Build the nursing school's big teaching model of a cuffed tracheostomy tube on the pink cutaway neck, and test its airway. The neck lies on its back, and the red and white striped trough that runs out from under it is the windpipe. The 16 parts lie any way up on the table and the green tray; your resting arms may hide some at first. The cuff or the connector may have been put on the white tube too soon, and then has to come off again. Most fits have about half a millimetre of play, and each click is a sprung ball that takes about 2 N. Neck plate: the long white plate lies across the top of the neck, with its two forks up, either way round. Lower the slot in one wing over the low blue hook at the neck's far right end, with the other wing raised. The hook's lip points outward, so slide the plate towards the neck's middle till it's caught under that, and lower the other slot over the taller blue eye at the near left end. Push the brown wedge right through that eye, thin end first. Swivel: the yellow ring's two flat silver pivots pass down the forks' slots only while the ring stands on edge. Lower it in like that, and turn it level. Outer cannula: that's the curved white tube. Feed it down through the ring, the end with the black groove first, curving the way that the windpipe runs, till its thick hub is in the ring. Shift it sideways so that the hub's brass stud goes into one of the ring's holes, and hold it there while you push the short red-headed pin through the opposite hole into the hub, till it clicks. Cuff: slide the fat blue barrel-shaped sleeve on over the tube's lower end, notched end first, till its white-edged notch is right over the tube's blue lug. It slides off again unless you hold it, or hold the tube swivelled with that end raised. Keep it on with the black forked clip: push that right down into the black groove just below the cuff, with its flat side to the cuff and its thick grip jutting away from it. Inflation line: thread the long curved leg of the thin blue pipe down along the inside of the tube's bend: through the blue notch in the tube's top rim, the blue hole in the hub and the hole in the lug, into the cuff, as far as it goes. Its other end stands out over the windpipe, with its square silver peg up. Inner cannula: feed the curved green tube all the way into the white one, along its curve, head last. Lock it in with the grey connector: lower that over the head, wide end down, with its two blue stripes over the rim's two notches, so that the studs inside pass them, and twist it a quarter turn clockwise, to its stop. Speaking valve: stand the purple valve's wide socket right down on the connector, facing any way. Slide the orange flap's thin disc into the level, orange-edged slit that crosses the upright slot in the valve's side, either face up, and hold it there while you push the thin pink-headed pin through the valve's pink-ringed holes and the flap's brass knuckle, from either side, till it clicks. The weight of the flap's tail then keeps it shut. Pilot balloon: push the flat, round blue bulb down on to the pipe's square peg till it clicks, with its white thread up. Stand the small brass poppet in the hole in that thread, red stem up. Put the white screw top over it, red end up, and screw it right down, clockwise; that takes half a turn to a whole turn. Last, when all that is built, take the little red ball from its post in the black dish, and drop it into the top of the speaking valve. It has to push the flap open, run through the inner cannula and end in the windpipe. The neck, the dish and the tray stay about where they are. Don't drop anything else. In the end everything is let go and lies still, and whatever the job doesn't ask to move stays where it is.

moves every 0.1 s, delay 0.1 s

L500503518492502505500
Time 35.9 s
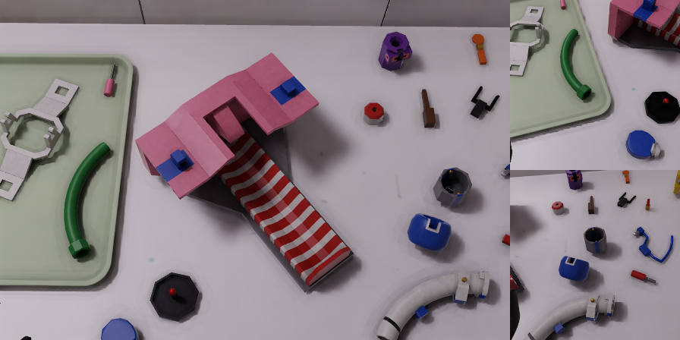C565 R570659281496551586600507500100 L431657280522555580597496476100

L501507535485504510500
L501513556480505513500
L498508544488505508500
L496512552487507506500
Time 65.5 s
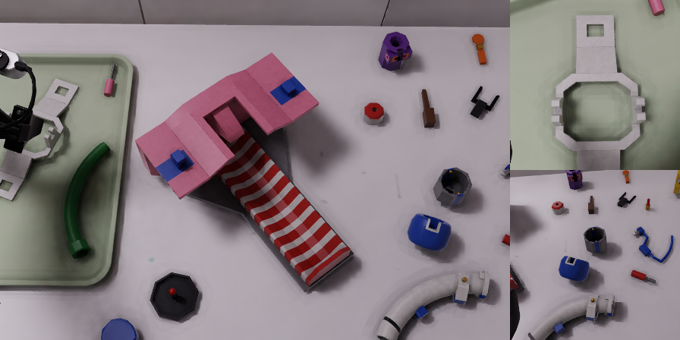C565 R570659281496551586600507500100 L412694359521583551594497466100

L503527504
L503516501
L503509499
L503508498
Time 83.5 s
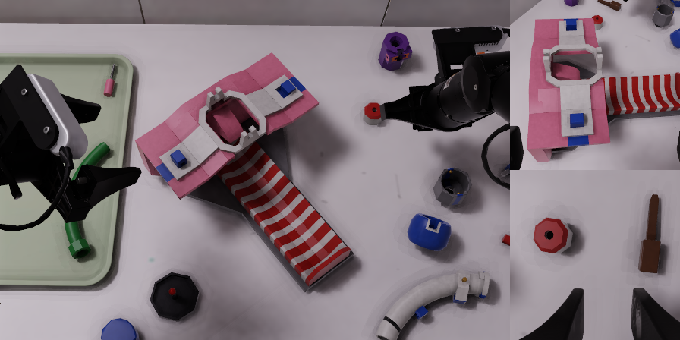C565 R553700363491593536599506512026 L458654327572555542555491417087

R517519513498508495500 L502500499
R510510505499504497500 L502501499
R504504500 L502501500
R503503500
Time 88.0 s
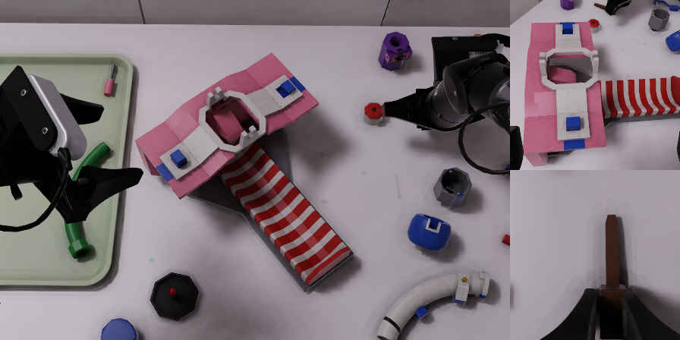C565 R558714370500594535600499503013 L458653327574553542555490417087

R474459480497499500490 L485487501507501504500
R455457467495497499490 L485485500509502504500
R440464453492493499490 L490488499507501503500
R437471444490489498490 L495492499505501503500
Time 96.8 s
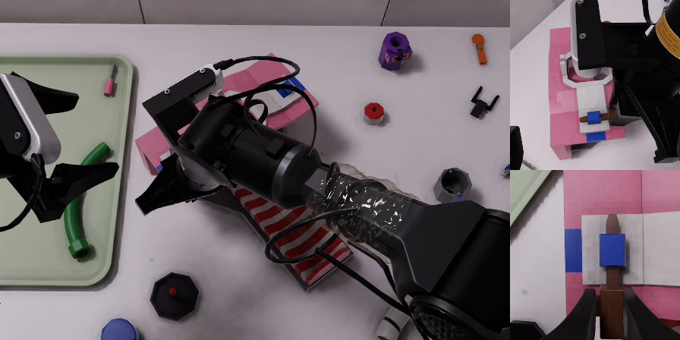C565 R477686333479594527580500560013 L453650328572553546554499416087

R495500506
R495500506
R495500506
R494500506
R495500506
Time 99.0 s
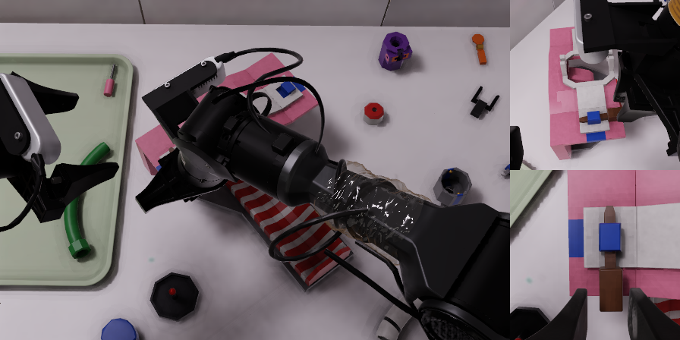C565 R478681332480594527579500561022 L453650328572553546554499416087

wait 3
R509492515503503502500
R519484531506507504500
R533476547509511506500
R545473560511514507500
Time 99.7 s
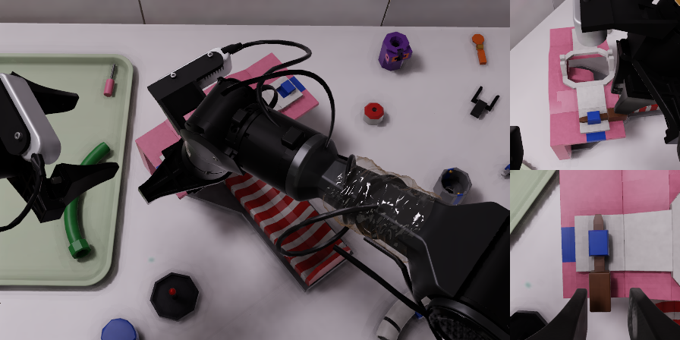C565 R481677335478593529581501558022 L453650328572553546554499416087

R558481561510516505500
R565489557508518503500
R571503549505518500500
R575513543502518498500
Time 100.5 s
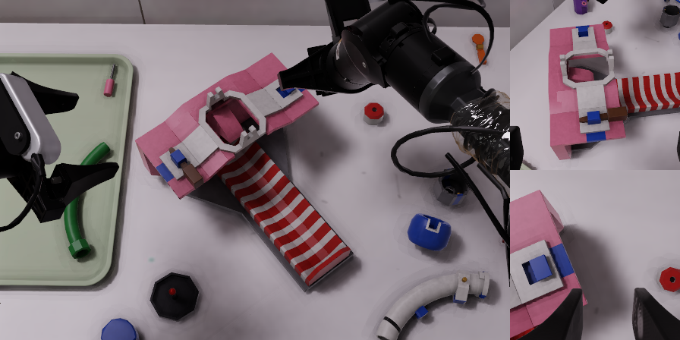C565 R523677364490589544597499523028 L453650328572553546554499416087

R581520530504512496500
R581517529505511496500
R583514527507510496500
R584513524508510496500
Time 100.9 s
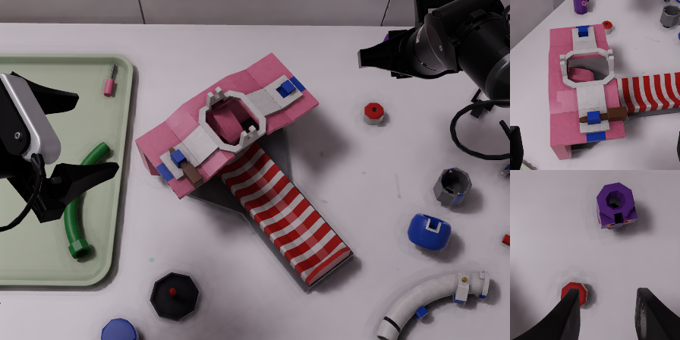C565 R549682373500588547600496507030 L453650328572553546554499416087

R585515520508511497500
R585515517508512498500
R584521513508513499500
R583526509508514500500
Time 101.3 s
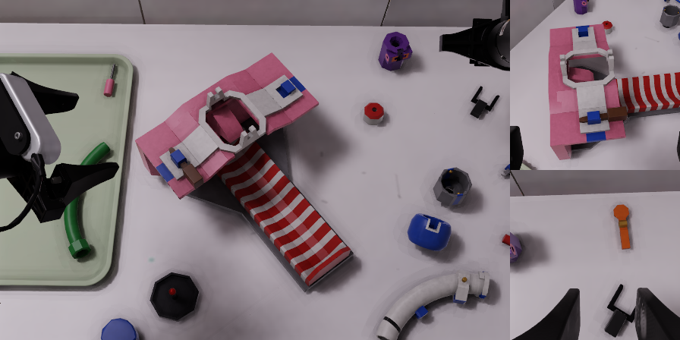C565 R576685380509583555600495492030 L453650328572553546554499416087

R578530506507514501500
R572531503507515502500
R557527501506512502500
R545523499505509501500
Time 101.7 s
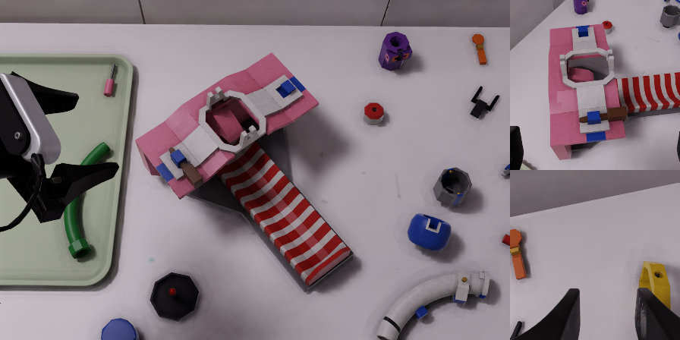C565 R602693381518579559597498474030 L453650328572553546554499416087

R525516499503505500500
R512510499
R504507500
R502507500
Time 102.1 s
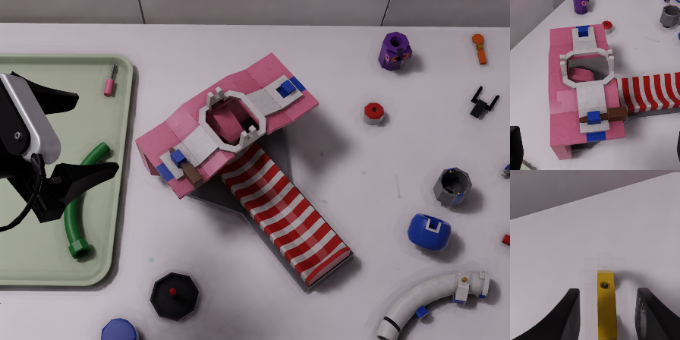C565 R609696381521577560595499468030 L453650328572553546554499416087

R502507499
R502507499
R501506499
R501504499
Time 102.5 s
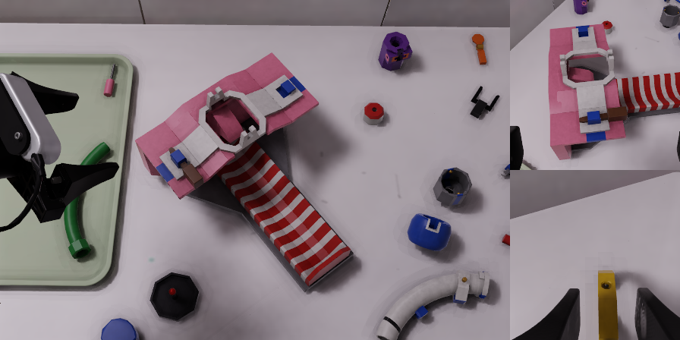C565 R609697381521577560595499468030 L453650328572553546554499416087

R501502500
hold
hold
hold
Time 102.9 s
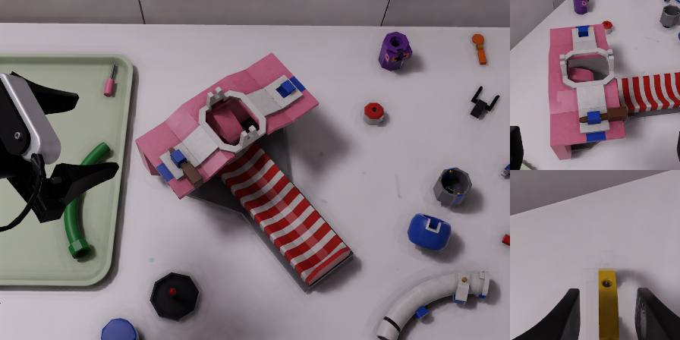C565 R609698381521577560595499468030 L453650328572553546554499416087

hold
R501504504501499500500
R501508507501498499500
R501509509
R501504508
R502501508
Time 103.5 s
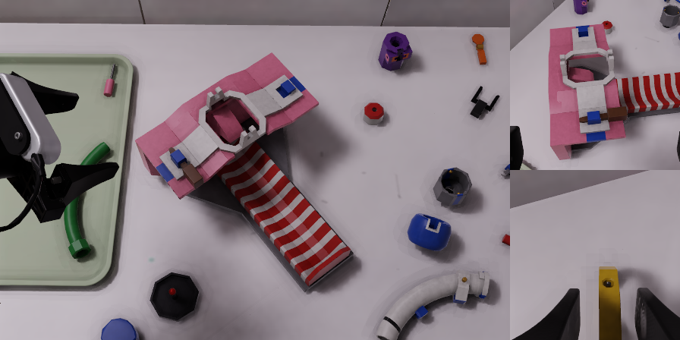C565 R609702382520578560595499469030 L453650328572553546554499416087

R502500509
R503501510
R503500509
R502500508
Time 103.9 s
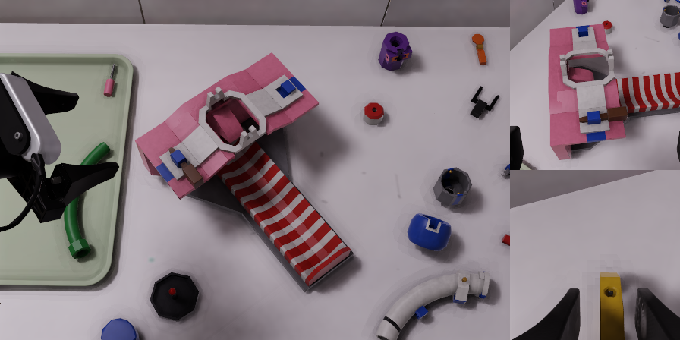C565 R610704383520577560595499470030 L453650328572553546554499416087

R502499508
R502498507
R502496505
R501495504
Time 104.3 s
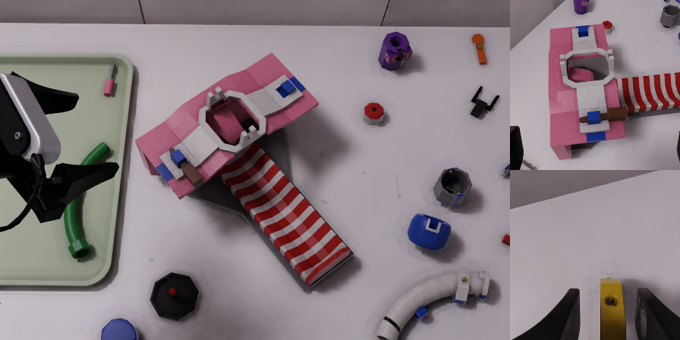C565 R610705385520577560595499470030 L453650328572553546554499416087

R501495504
R501495504
R501495504
R501496503
R501497502
hold
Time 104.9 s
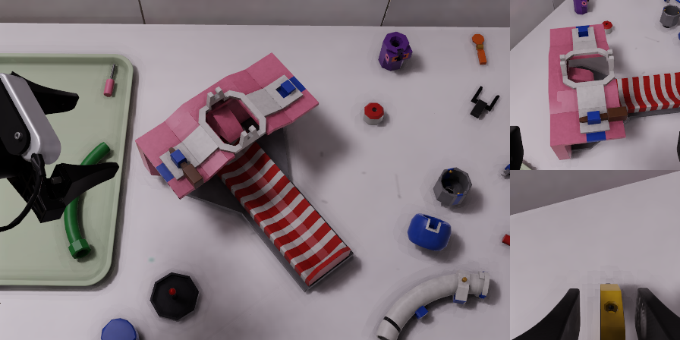C565 R610704385520577561595499470030 L453650328572553546554499416087

hold
hold
hold
R500500500500500500475
R500500500500500500475
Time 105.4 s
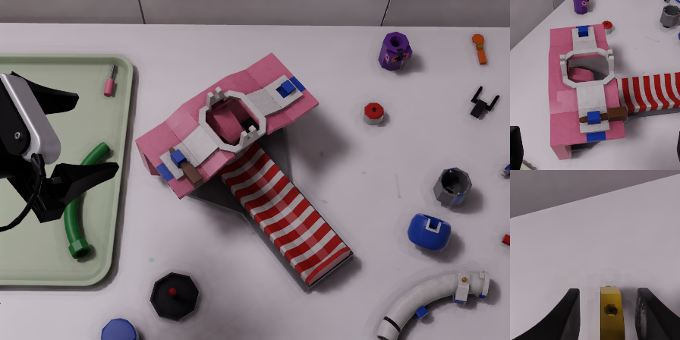C565 R611704386520576561595499470024 L453650328572553546554499416087

R500500500500500500489
R500500500500500500495
R500500500500500500495
R500500500500500500495
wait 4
R494486500500499500490
R488471501501498500490
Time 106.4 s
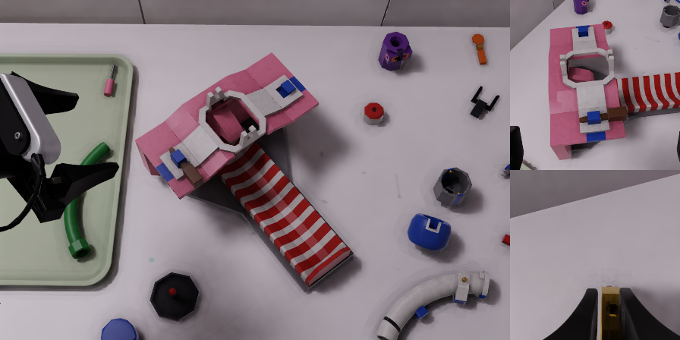C565 R611704386520576561595498470011 L453650328572553546554499416087

R463467502504494502490
R438468505506490503490
R419474503508486505490
R413478501509485506490
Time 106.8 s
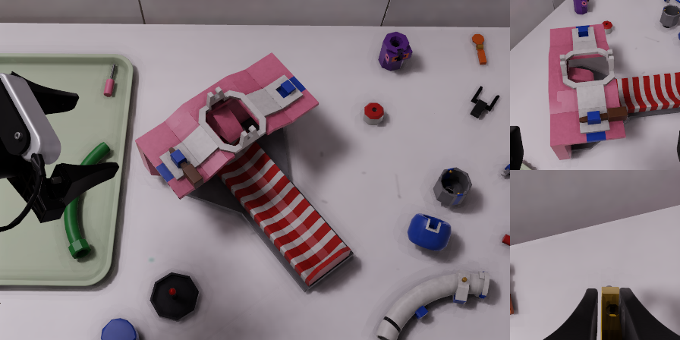C565 R600694387515573566597502476011 L453650328572553546554499416087

R414477498506486507490
R415475495503486506490
R415473491510485506490
R415474487518485506490
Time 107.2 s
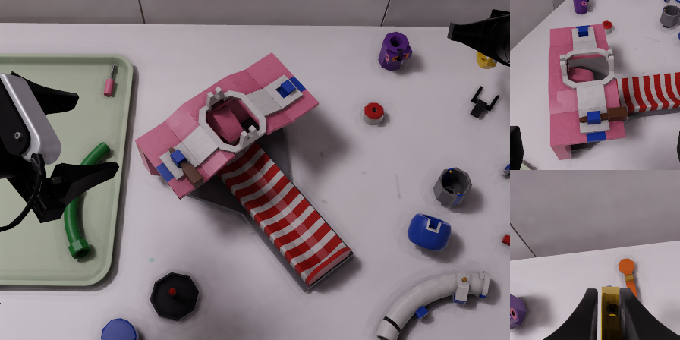C565 R572686388499568573599510492011 L453650328572553546554499416087

R417474483519485505490
R419471483516486503490
R422467479515486502490
R424466476515485501490
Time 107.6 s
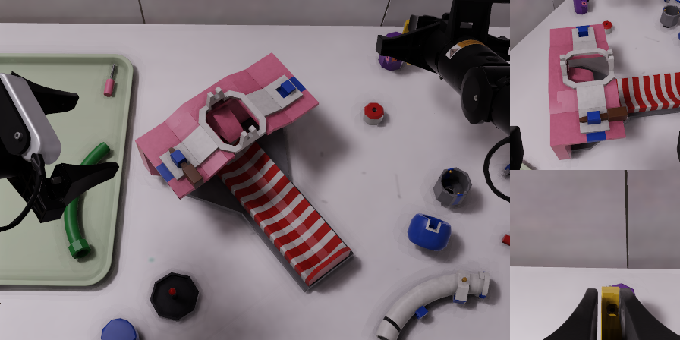C565 R545678383481553583598516512011 L453650328572553546554499416087

R426466471516484501490
R427465468517484501490
R427469462517483499490
R428474458516482498490
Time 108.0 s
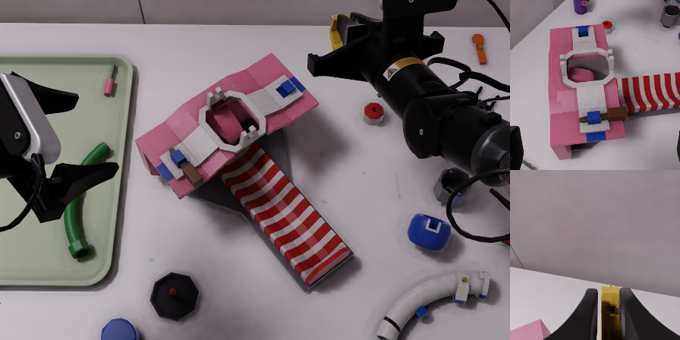C565 R521668375465537586594513532011 L453650328572553546554499416087

R430485453514482497490
R432494450512481496490
R442506453509483495490
R452514458507486495490
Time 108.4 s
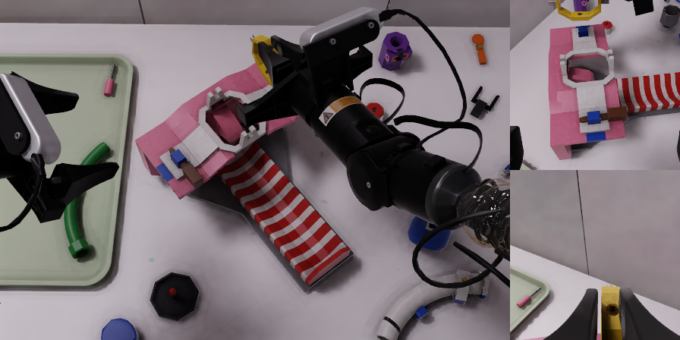C565 R498663361448525582585505553011 L453650328572553546554499416087

R472525474504491496490
R488532487502496497490
R497524494
R500514497
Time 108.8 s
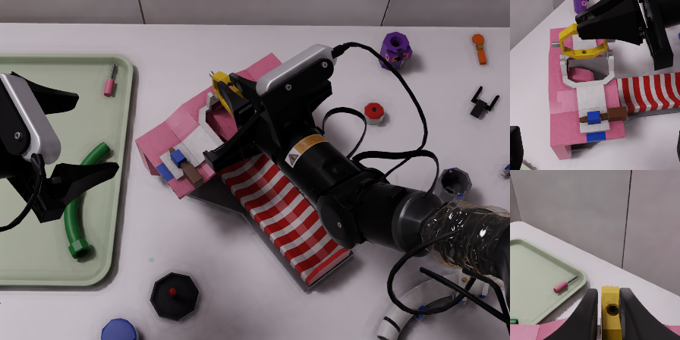C565 R489670354441524577580499561011 L453650328572553546554499416087

R501506497
R500504497
R500505497
R500505497
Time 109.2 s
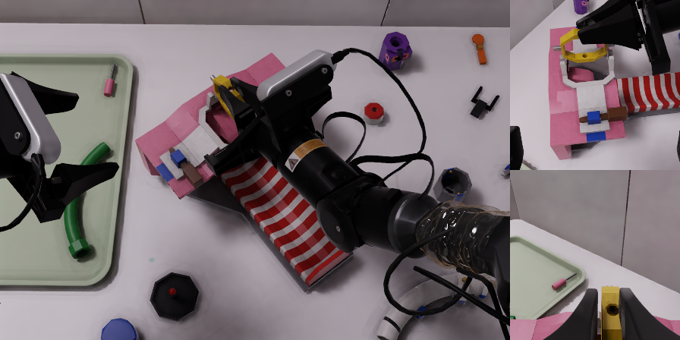C565 R489671354441523578580499560011 L453650328572553546554499416087

R501504498
R500503498
hold
hold
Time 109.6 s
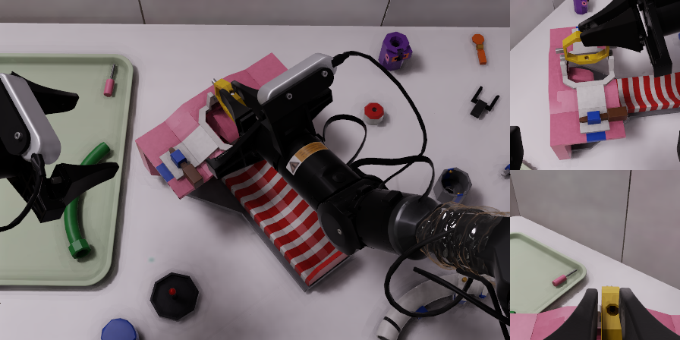C565 R489672353441524577580499561011 L453650328572553546554499416087

hold
R498501499
R497502498
R497504498499499500490
R497504498
R497504499
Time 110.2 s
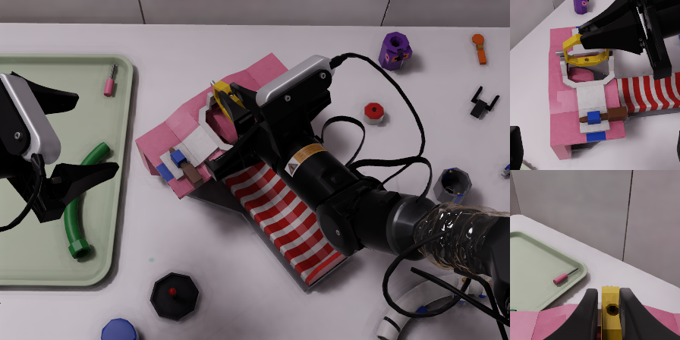C565 R489673353441524577579499561011 L453650328572553546554499416087

R498504499
R498503499
R498502498
R498502498
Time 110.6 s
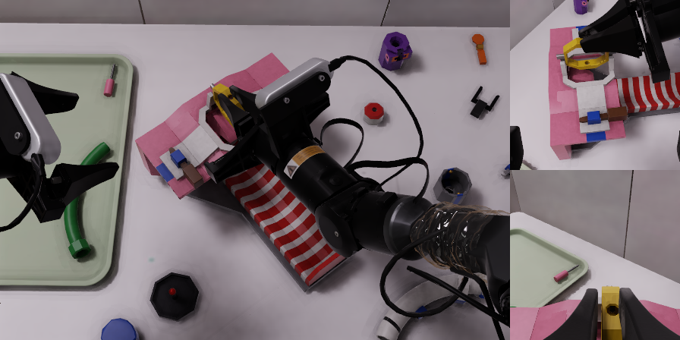C565 R489674353441525577579499561011 L453650328572553546554499416087

R498502499
R499503499
R499503499
R499504499
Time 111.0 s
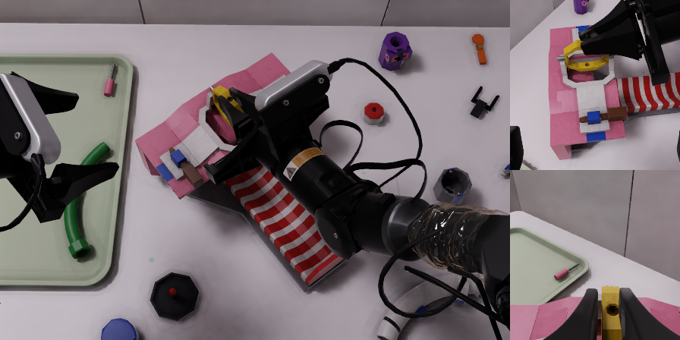C565 R489675353441524577579499561011 L453650328572553546554499416087

R499505500
R499506500
R500505500
R500505500
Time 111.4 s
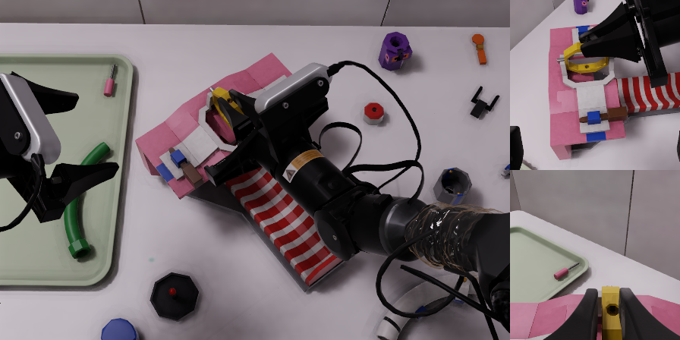C565 R488676353441524577579499561011 L453650328572553546554499416087

R500505500
R500504500
R500502500
hold
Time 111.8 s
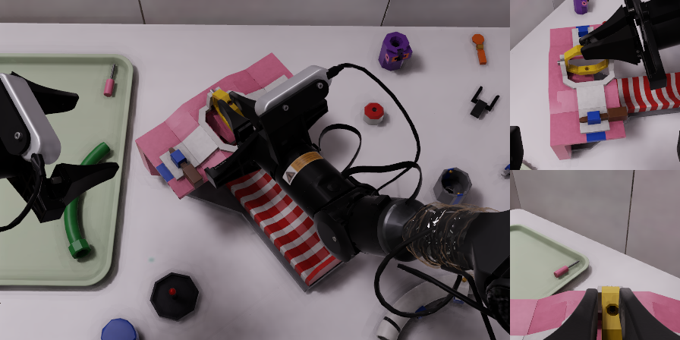C565 R488677353441524577579499561011 L453650328572553546554499416087

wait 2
R502500501496500505490
R503500502492500510490
R502501502489499513490
R502501501488499514490
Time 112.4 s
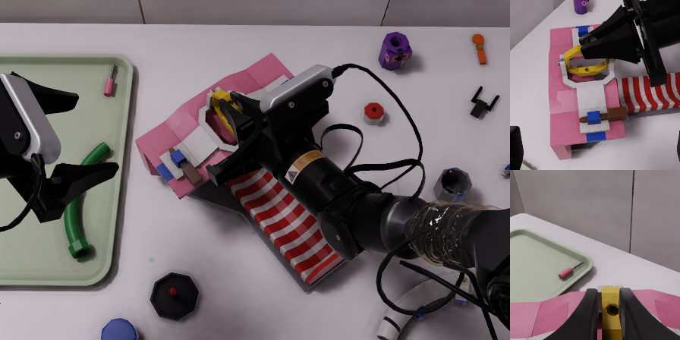C565 R489678353439524576579508561011 L453650328572553546554499416087

R502501501488499514490
R503501502488499514490
R503501502488499514490
R503501502489499514490
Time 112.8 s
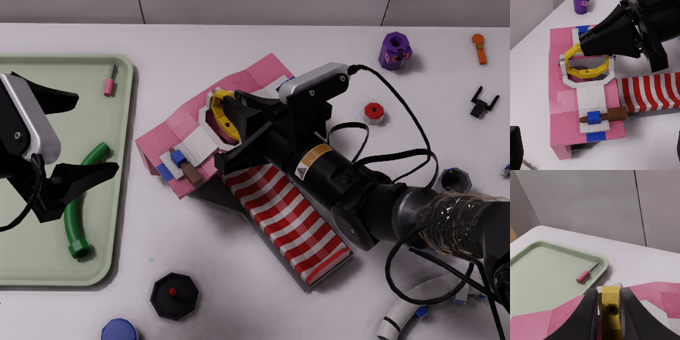C565 R489678354435524572576529559011 L453650328572553546554499416087

R503501502489499514490
R503501501489499514490
R502502501489500514490
R502502501489500514490
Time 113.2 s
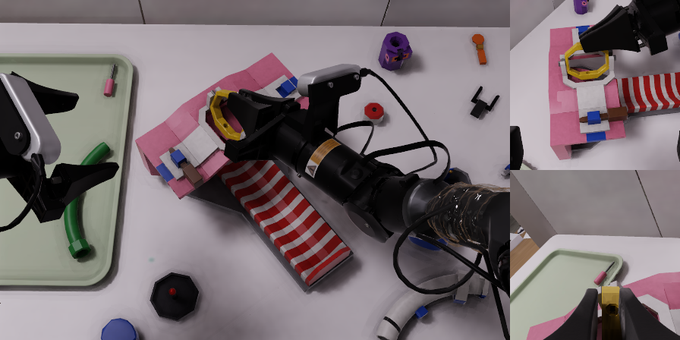C565 R490678354431522569569548554011 L453650328572553546554499416087

R503502502489500514490
R503502502489499514490
R502502502489499515490
R502502501489499515490
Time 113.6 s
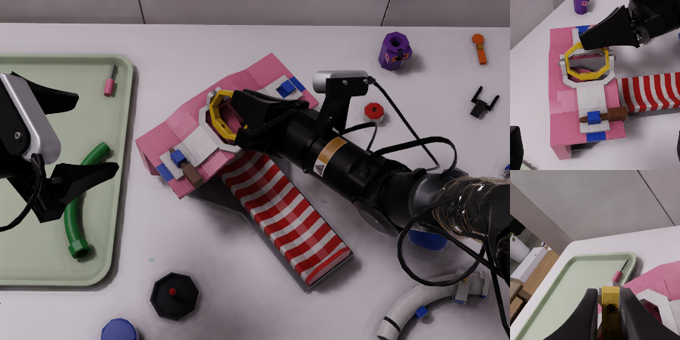C565 R491679355428519567560565546011 L453650328572553546554499416087

R502502501489499514490
R502502501489499514490
R502502502489499514490
R502503502489499514490
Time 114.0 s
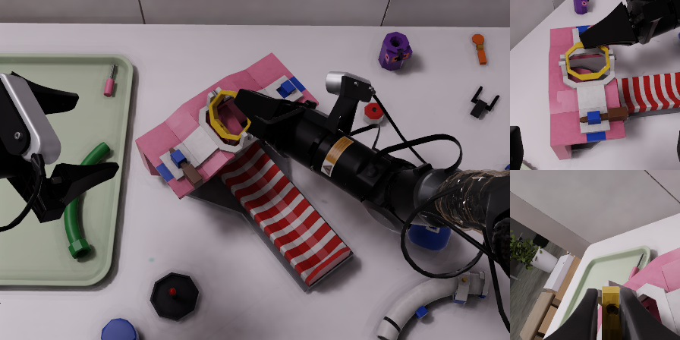C565 R492680355425516564548580537011 L453650328572553546554499416087

R501501501493500510490
R500500500497500505490
hold
hold
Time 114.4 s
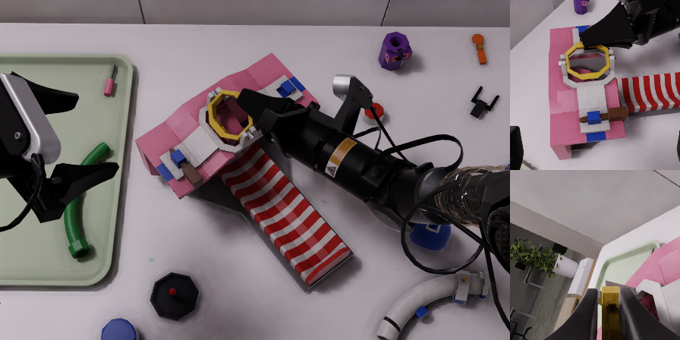C565 R492681355424513563539587530011 L453650328572553546554499416087

hold
R500500500500500500514
R500501500500500500507
R504500497
R506499495
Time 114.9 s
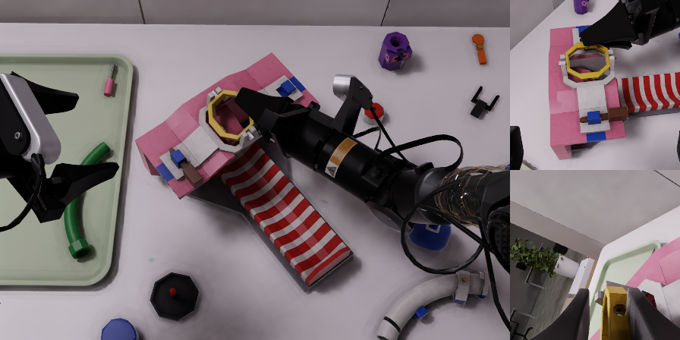C565 R492681355423513563539587530019 L453650328572553546554499416087

R506499495
R506495496
R507495496
R508494496
